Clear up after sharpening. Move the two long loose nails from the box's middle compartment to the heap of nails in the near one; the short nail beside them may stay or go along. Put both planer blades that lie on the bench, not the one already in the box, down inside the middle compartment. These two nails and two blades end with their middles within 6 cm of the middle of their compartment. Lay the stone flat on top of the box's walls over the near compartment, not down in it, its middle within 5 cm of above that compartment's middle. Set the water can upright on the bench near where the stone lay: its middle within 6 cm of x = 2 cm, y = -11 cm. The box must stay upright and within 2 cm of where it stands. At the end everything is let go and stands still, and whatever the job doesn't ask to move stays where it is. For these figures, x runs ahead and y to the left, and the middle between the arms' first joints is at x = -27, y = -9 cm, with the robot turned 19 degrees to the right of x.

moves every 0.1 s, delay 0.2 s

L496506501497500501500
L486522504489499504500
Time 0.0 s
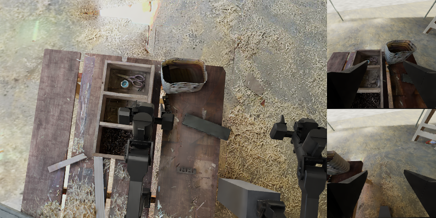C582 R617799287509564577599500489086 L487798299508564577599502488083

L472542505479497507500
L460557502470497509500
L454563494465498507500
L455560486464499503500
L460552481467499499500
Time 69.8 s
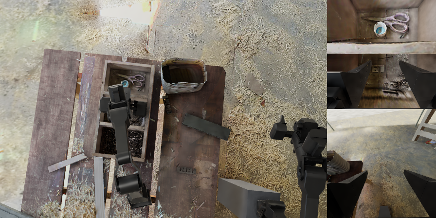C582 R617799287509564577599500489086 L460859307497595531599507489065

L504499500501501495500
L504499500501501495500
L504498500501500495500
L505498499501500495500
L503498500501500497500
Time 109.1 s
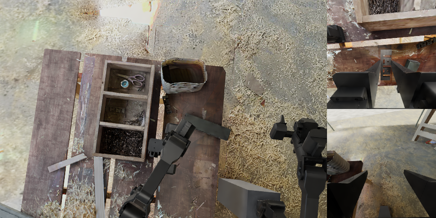C582 R617799287509564577599500489086 L506840260494600498520504598023

L497498514499512498500
L496499515499514497500
L495499517500515497500
L493499518500515497500
L493498520500516496500
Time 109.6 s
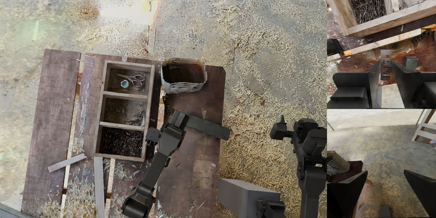C582 R617799287509564577599500489086 L504840266497600496540505592023

L491499520500517496500
L490499520501518497500
L489500521502518497500
L487500521502518497500
L485500522502518496500
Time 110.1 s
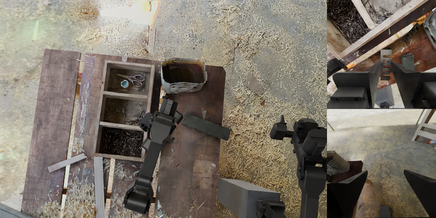C582 R617799287509564577599500489086 L500840276502600496564502577023

L484500521503518496500
L483499521504519497500
L482500520504519497500
L481500520504518497500
L481501519504517498500
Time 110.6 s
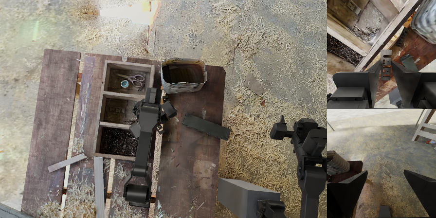C582 R617799287509564577599500489086 L492840286508600498585494553023

L480501518504517498500
L480500517505517498500
L479501516505516498500
L480501514505515499500
L480502513505514499500
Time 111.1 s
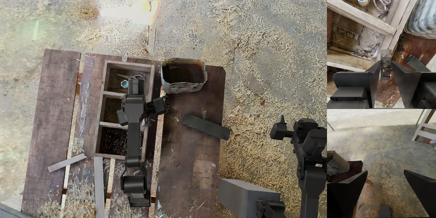C582 R617799287509564577599500489086 L482841295513599501596487525023

L482501512505513499500
L483501511504512499500
L485501509504511500500
L486500507504509500500
L489501505503508500500
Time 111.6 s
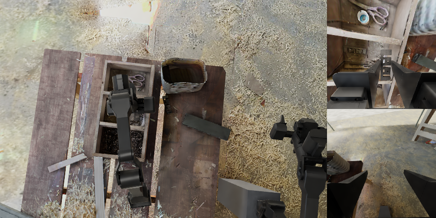C582 R617799287509564577599500489086 L472842300516599505599484502023

L491501505502506499500
L494500504502504500500
L497499503
L499500501
hold
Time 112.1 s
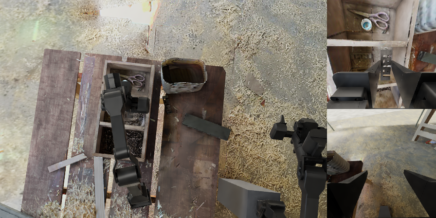C582 R617799287509564577599500489086 L467842303517598507598484491023

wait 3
L500506500500501500500
L499512500
L500516499
L501515500
L501512499499501500500
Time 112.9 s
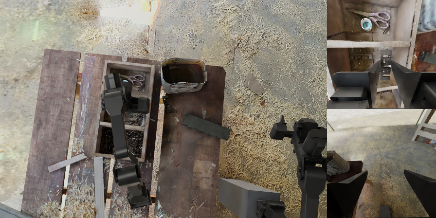C582 R617799287509564577599500489086 L467845303517598508598484490023

L500512500
L500513500
L500516499
L500514500
L500513500
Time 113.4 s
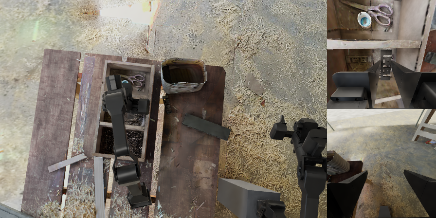C582 R617799287509564577599500489086 L467852303517598507598484490023

L501512500
L500510500
L500509500
L500507500
L501506500
